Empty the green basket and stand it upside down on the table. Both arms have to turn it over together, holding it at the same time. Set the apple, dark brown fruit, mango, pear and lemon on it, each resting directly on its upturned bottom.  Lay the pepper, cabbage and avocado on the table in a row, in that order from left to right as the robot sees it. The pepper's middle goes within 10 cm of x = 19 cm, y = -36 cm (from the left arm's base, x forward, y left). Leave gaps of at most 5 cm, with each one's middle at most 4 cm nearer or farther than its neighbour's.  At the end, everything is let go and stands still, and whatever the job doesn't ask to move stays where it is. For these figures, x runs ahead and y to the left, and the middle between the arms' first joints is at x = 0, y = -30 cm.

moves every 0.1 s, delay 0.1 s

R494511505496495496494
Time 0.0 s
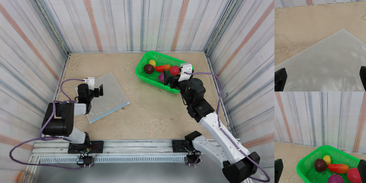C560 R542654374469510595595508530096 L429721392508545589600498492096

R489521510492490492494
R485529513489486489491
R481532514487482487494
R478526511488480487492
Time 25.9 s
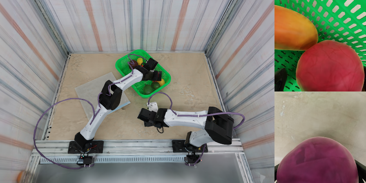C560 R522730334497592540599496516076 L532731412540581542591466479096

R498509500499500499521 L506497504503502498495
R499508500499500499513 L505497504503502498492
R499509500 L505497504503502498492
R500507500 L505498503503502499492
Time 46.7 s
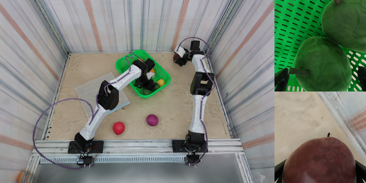C560 R575728456464574557556468576075 L516729383524597494587476457090

R501509502 L503509507504502499500
R500508502 L503506505503502500500
R501508502 L504504504503501500500
R501508502500500500521 L504501505503501500495
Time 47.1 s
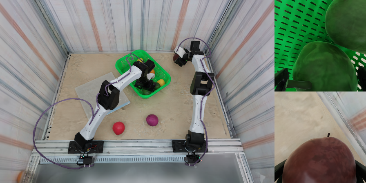C560 R575729456464574557556468576075 L517732383524597495587476457090

R501508501500500500521 L504500505503501500495
R500506501501500500513 L504499506504501499492
R500502502 L504497506504501499492
R500500502 L503496506504501499492
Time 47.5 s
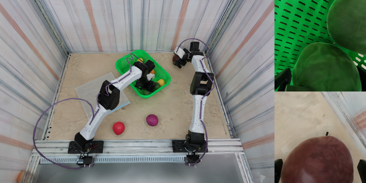C560 R575731456464574557556469577095 L517733383523597494587476457080

L503496506504501499492
L503496506504501499492
R500498501 L503496505503501499492
R500497501 L502496504503501499492
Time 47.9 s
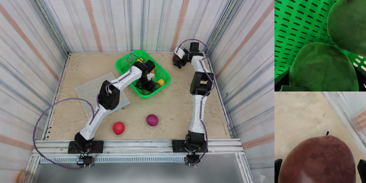C560 R575732456464574557556468576095 L517733384523597495587477457075

R500496501 L502496503502501499495
R500496500 L501496502502501499495
R500476492 L497476498502500499506
R499456485 L493455494
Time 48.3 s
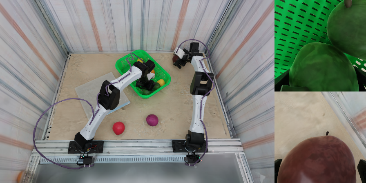C560 R575733456464574557556469576095 L517733385524597497587477455074

R500433482502500499500 L491434492504500496500
R501413483505500498500 L490416491507500494500
R501427487505500498500 L490429490506500494500
R502432486504500497500 L491428488507500493500
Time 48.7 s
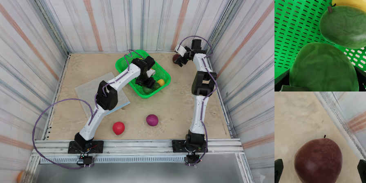C560 R575716453464572560556465575095 L517717385528596503585476454074

R504438485502500497500 L491431487507500493500
R496437480501501496500 L487438472504501495500
R488427477503501494500 L483440459503502496500
R476439474501501493495 L480457448500503499500
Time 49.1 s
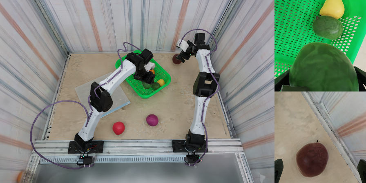C560 R575703449465572560555464575095 L514700381534594510584474452074

R465453475500501492495 L483474443498504501500
R459472476497501493494 L486490446496503503500
R460488475494503494492 L487499450495502503500
R465496475492505494492 L487499453496501503500
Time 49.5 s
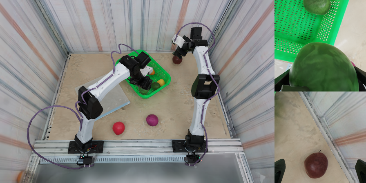C560 R560693444466572560549460577086 L509696365531595505582476448074

R470495476493506493500 L487495455497501501500
R470490477494506493493 L488491454498501500500
R469486476495506493495 L488491453498501500500
R470484476496506494500 L488493454497500501500
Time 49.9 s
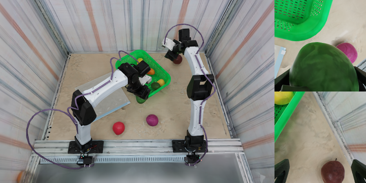C560 R547696439469578554547463580077 L505697351527596500580477445074

R470484476496506494494 L487500455496500501500
R470484476496507493495 L486507456496500502500
R471484477496507493500 L485511458496499502500
R470485478497506493494 L490520468497499501500
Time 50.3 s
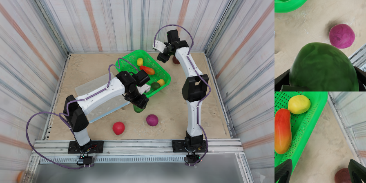C560 R533696433472582549545466582072 L502700337523597495579478443074

R471489481497506493495 L494527479
R476498482495507492500 L497532487
R487502487495507493500 L499522492500498498500
R494516490494507492500 L502515495501499497500
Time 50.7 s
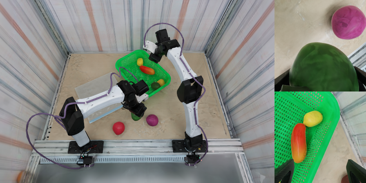C560 R520690428473582550544465583067 L499711332520598492580479443074

R501527492492507491500 L503511497502499496500
R502529493493506491500 L501515496501499497500
R499526493493505491500 L499514495
R499521494495504492500 L500510496
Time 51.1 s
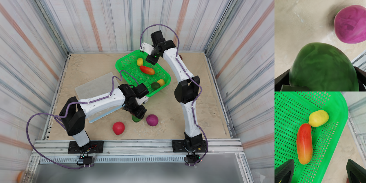C560 R519696426477586546544467583067 L500715332522597494579478443074

R500519494495504493500 L500509496
R501516495496504493500 L498509495
R502515495496504493500 L497510494
R502516495496504493500 L497510494
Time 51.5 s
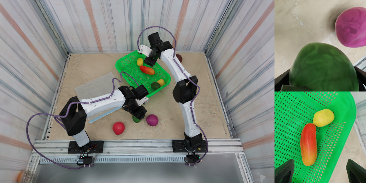C560 R517699425479587544543468584067 L501718333524597495579478443074

R501515496496504494500 L497510494
R503511497497504494500 L497507494
R504508498498504495500 L496506493
R505506498498504495500 L496504493
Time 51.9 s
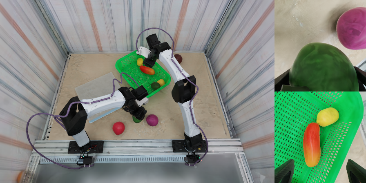C560 R516701425480588542543469585067 L501719333525597495579477442074

R505506498498504495500 L495504493
R505506498499504495500 L495504493
R505506498499504495500 L495504493
R505506498498503495500 L496503493
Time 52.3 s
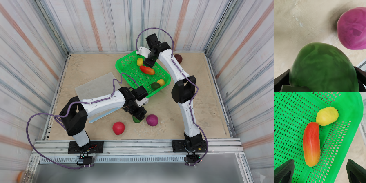C560 R516701425482589543544468584067 L500720332524597495579478443074

R504506498498502497500 L498500495
R503504499 L499498497
R502501499 L500497499
L500497499
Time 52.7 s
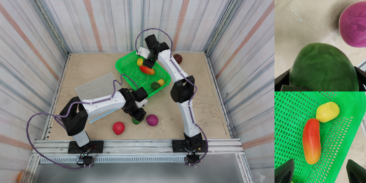C560 R517703424485590542545468584067 L500721331523597494580478444074

L500497500
L500497500
hold
hold
